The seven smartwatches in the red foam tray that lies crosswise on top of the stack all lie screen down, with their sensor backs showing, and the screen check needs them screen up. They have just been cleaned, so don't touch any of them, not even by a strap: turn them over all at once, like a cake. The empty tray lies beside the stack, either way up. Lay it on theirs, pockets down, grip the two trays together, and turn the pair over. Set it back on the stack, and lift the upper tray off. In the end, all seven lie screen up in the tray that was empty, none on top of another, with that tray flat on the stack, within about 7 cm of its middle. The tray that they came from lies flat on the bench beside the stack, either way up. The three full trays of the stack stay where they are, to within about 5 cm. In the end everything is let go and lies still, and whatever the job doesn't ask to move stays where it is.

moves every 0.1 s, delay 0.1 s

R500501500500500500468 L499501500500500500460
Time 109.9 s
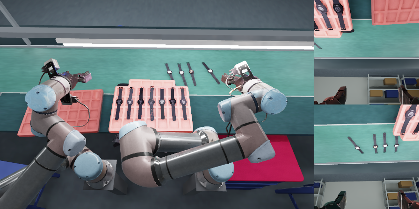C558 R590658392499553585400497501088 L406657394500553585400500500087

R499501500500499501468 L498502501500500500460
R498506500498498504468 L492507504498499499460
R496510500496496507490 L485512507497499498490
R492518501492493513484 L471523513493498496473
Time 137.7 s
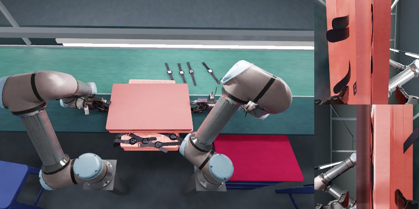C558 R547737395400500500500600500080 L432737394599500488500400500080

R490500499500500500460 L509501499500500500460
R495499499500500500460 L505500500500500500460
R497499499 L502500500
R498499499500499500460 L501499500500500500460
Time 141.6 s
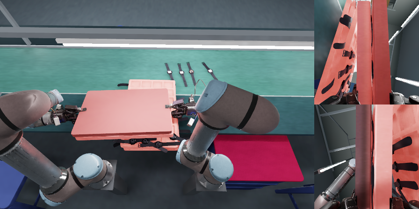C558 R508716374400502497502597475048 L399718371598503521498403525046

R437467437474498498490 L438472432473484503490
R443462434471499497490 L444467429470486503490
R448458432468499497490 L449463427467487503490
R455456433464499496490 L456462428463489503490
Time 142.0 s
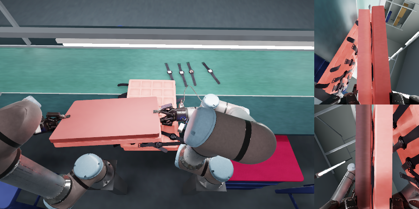C558 R493708360400502495504589455048 L383711355594512532496411545046

R460457435460500496490 L461461429459491503490
R467461441454500496490 L468464436454493502490
R473466446449501496490 L474468442449495501490
R480473456444501496490 L481473454443498500490
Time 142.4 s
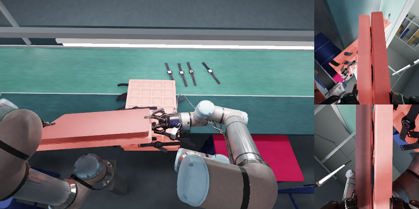C558 R482697345400503494507570429048 L373702339591526533494430571046

R486478465440502496490 L487477463439499499490
R493485480437503496490 L494482482436501499490
R499491494435503496490 L500485497435502498490
R507498513434504497490 L507491520434503498490
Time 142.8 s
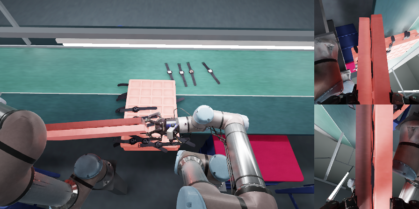C558 R478691337400503494507528404048 L369696330590539518493472596046

R513503529434504498490 L513494538434504498490
R520509543435504498490 L520501554435504498490
R526514553437504499490 L526506564436505499490
R534521557441504499490 L534514568441504499490
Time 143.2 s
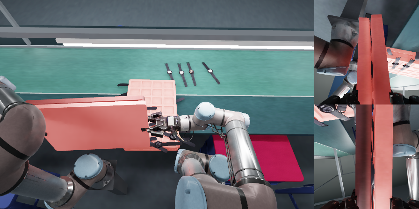C558 R481692343400501496503474404048 L372695338591541492497526597046

R540526558445503499490 L541520568445504499490
R548532556451503499490 L548528565451503499490
R553537555455502499490 L554533562455503499490
R557539554460502499490 L558536559459502500490
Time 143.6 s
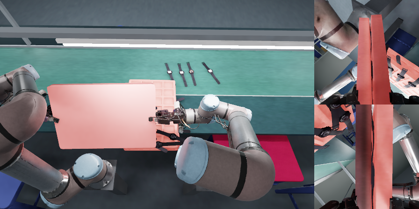C558 R490698356400500499500433426048 L381699354591532472500567575046

R560540553462501499490 L561538557462502500490
R561539553465501500490 L562538555464501500490
R561538553467500500490 L562537555466500499490
R561537552469500500490 L562537553469500499490
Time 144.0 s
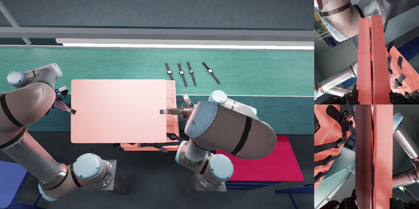C558 R505707370400500500499413451048 L395708368590521462500587550046

R561536551471500500490 L562536551470500499490
R562536548473500499490 L563536548473500499490
R563536545475499499490 L563535544475500500490
R563537539478499500490 L563535539477499500490
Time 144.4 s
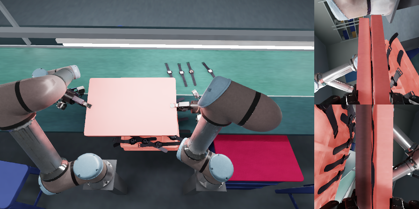C558 R519716382400500501499404474048 L410717380590511458501596527046

R563538535479499500490 L563535535479499500490
R558537529482499500490 L558534529482499500490
R552535525485499500490 L553534525484500500490
R540532519488500500490 L541531518488500500490
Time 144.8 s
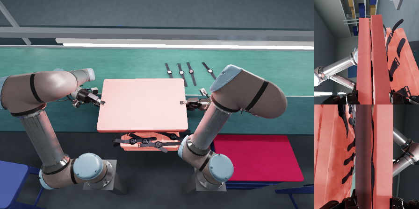C558 R534724391400500500500400491048 L425725388590504457501600510046

R530529514491500500490 L531529513491500500490
R519526508494500500490 L519526508494500500490
R511523504497500500490 L511524505496500500490
R506520502 L506521503
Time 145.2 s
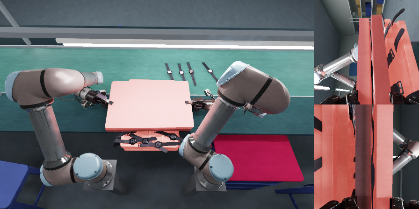C558 R543732395400500500500400499048 L433732392590500457501600502046

R503517501 L503518502
R502513500 L502514501
R501510500 L501510501
R500506499 L500507500
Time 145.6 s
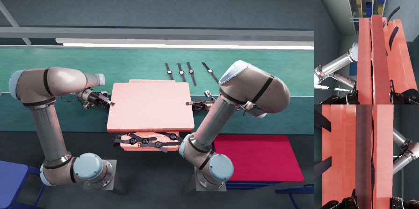C558 R544736395400500500500400500048 L434736392590500457501600500046

R500504499 L500504500
L500503500
hold
hold
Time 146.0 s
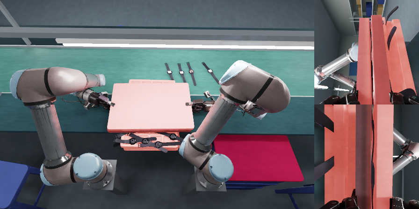C558 R544737395400500500500400500048 L434737392590500457501600500046

hold
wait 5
R500499500500500500526 L500499500500500500529
R500499500500500500526 L500499500500500500529
R500500500500500500526 L500500500500500500529
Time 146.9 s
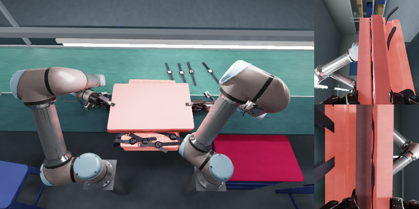C558 R544737395400500500500400500048 L434738392590499457501600500046

R500500500500500500526 L500501500500500500529
R505501502500500500520 L493501502501500500522
R510501503 L487501503501500500508
R517499504 L476500507
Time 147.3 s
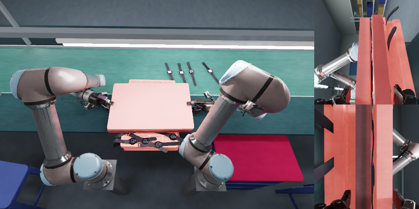C558 R544737395400500500500400500074 L434738392590499457501600499075

R523497505 L467500510
R518487504 L468493509
R512478503 L473487508
R505471502500499499500 L482474505
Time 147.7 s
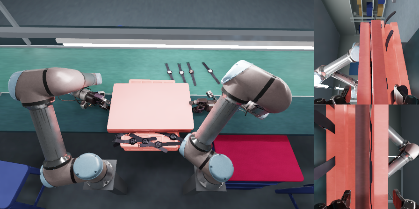C558 R548736395400500500500400500074 L428737395590499457500600500075

R501466502 L489463503
R499465502500499497500 L496458502
R498466501500500495500 L500457501
R493470501501500493500 L506467501
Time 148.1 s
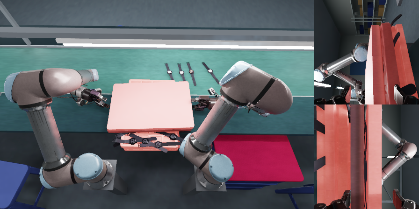C558 R549729396400501499499400500074 L425730396590499457501600499075

R488474501501500492500 L511477500
R483479500501500491460 L511486501
R478484500500500491460 L510492500
R482489500500500492460 L507495500
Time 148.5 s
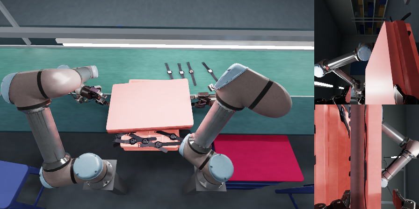C558 R546722396400507499493400500074 L426724396590499457501600500075

R486492500500500494490 L505497500
R491495500500500496460 L503498500
R496497499500500498460 L502499500
R497497499500500499460 L502499500
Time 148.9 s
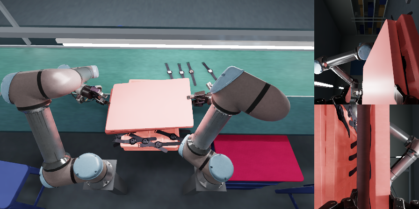C558 R544720396401512499488401500051 L427723396590499457501600500075

R497497499500500499460 L502499500
R497498499 L502499500
R497499499 L502499500
R497499499 L502499500
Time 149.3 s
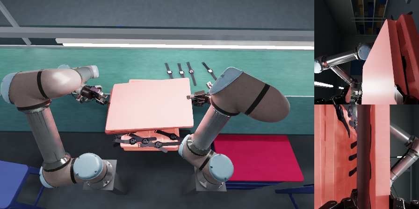C558 R544720396401513499487401500051 L427723396590499457501600500075

R497500500 L502499500
R497500500 L502499500
R497500500 L502499500
R497500500 L502499501
R497499500 L502499501
R497499499 L502499501
R498499499 L503499501
R498499499 L503499501
R498499499 L503499501
R498500499 L503499501
R498500499 L503499501
R498500499 L503499501
R498501499 L502499501
R498503499500500502490 L502498500
R500510499499500504490 L502498500
R501517500499500506490 L502497500
R502523500499500507490 L501497500
R503527500499500509490 L501496500
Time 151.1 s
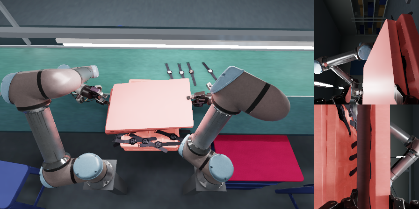C558 R544722396401511499489401499051 L427723395590499457500600500075

R504530500499500509490 L501497501
R504532500500500510490 L501498501
R504531499500500509490
R503530500500500509490
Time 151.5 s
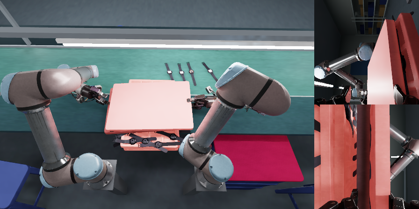C558 R545729396400504499496400500051 L427722395590499457501600499075

R503526500500500508490
R502523500500500507460
R502517501500500505460
R501512501500500503460
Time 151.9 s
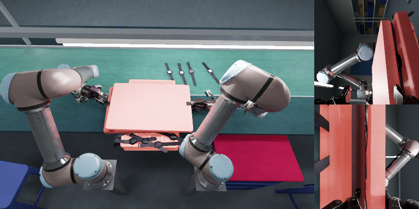C558 R545735396400497499503400500037 L427722396590499457501600500075

R501508501500500501539
R503503501500500501540
R500500500500500500540
R500500500500500500540
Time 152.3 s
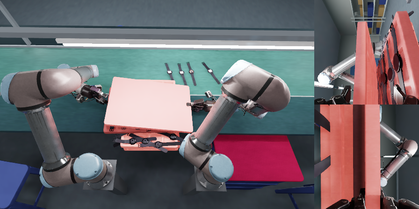C558 R546736396400495499505400501030 L427722396590500457501600500075

R500494500500500500539
R500494500500500500523
R500494500500500500510
R500496501500500500510
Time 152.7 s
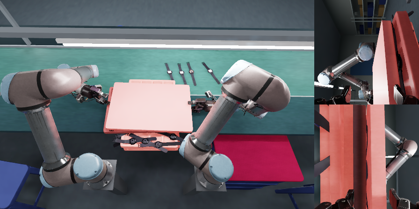C558 R546735395400495499505400501069 L427722396590500457501600500075

R500498501
hold
hold
hold
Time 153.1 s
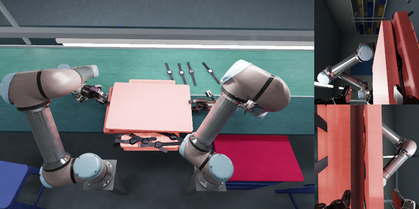C558 R546734396400495499505400501074 L427722396590500457501600500075

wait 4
R500500497500501499500
R499499495
R498494490500503497500
R496490486500504495500
R496483487500504495500
R496478489500503495500
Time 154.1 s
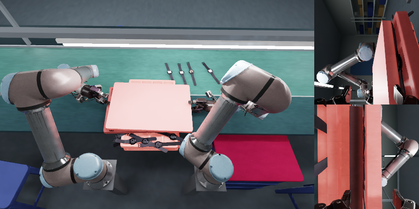C558 R545733394400497501503400500074 L427722396590500457501600500075

R497474492500502495500
R497472495500501495500
R496472497500501494500
R496472498499501493500
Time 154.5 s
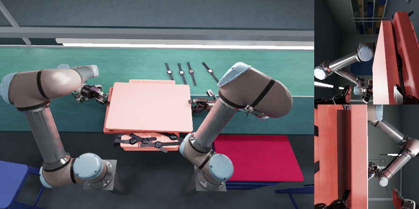C558 R544728392400501503499400500074 L427722396590500457501600500075

R494476499499501491460
R492479499499500490460
R492485499499500491460
R493489499500500493490
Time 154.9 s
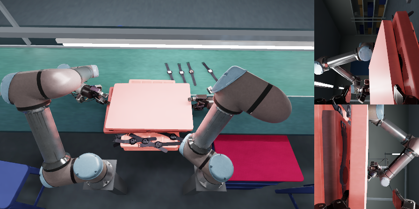C558 R543722392400509504491400500066 L427722396590500457501600500075

R495493499500500496460
R497496499500500498460
R498497499500500499466
R499498499499500500466
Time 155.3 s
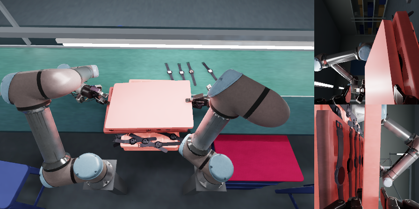C558 R542720392401513504487401500028 L427722396590500457501600500075

R499499499499500500478
R499499499499500500477
R499500499500500500477
hold
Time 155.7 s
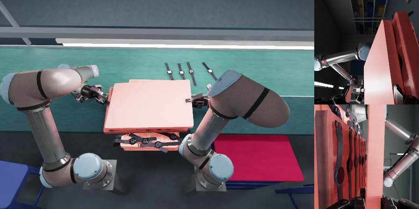C558 R542719392401513504487401500024 L427722396590500457501600500075

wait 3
R500500500 L500499501
L499499501
R501499500500500503490 L493496504
R502498500500500505490 L487494506
R503496501499500508490 L475489512
R505494502500500510490 L465485516
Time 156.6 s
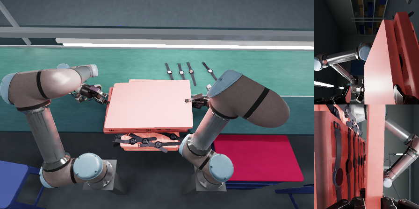C558 R542719392401512503488401501024 L426721396590499457501600500075

R512492505500500512490 L455480521
R518491507500500512490 L448477524
R536491513501500511490 L447476524
R552491518501500509490 L448477523
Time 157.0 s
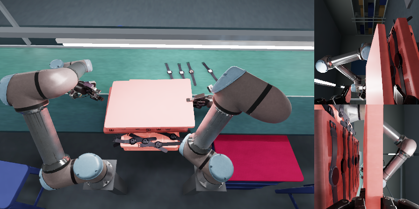C558 R544717392400503503497400501024 L416717401590499457501600500075

R575492525501500507490 L456480519
R593493531501500504490 L465484515
R609495531 L476489511
R619496529 L485493507
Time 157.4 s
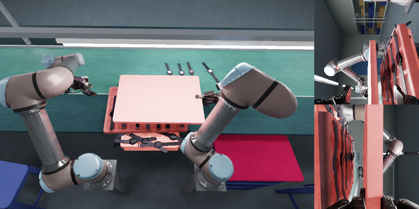C558 R559715398400496503504400500024 L406712406590499457501600500075

R626498521 L491496504
R631499513 L495498502
R634500504500499499490 L497499501
R636501497
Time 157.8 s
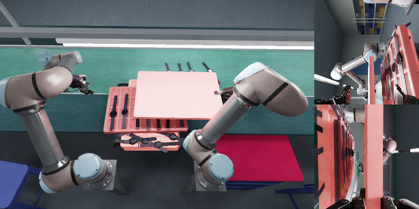C558 R589714403400496503504400500024 L403711408590499457501600500075

R636502492
R637503489
R636503487500499499490
R636504487
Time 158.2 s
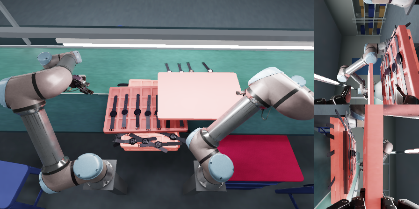C558 R621714402400497502503400500024 L402711408590500457501600500075

R631507487500499498490
R625510487500499497490
R608519488500499496490
R593527490500499494490
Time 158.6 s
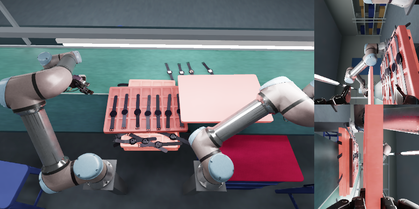C558 R653715399400498501502400500024 L402711408590499457501600500075

R571540492500499493490
R554549495500499491490
R538555496500500491490
R528558498500500491490
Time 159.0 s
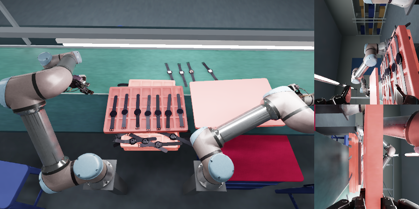C558 R672723397400504501496400500024 L403711408590499457501600500075

R520555499500500492490
R514550499500500494490
R510540499500500496490
R506531499
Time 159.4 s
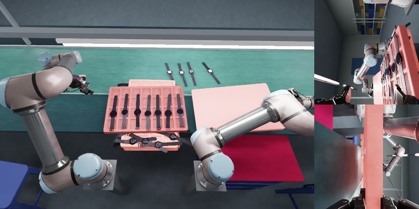C558 R677736397401511500489401501024 L403711408590499457501600500075

R504521499
R503514499
R502509499
R502506498
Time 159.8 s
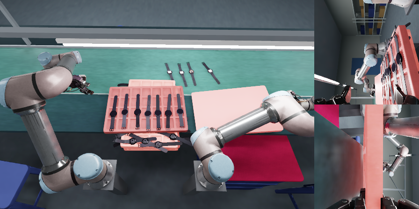C558 R678741397401512500488401501024 L403711408590500457501600500075

R501504498
R501504499
R501503499
R501502499
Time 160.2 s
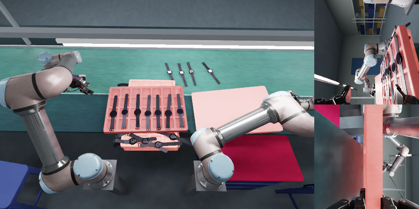C558 R678742397401513500488401501024 L403711408590500457501600500075

hold
hold
hold
hold
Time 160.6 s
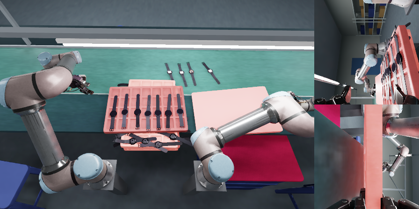C558 R678743397401512500488401501024 L403711408590500457501600500075

hold
R500499500500500499525
R500499500500500500525
R500499500500500498525
R500498500500500497525
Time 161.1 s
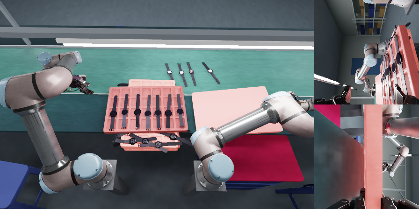C558 R678743397401512500488401500028 L403711408590500457501600500075

R501500500501500491516
R502503500501499485500
R503507499501499480500
R504510499501499475500
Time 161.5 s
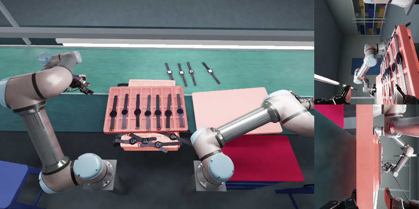C558 R679743397402519500481402500048 L403711408590500457501600500075

R505515500500499476500
R506518500500499477500
R507522500500500480500
R508525500500500483500
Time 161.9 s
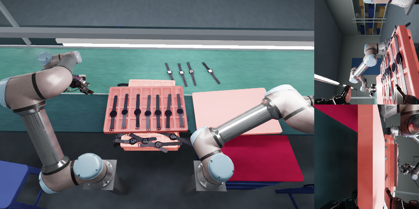C558 R680746396408538500462408500048 L403711408590500457501600500075

R509526501500500485500
R511526501500500487500
R515520501500500490500
R520515501500500493500
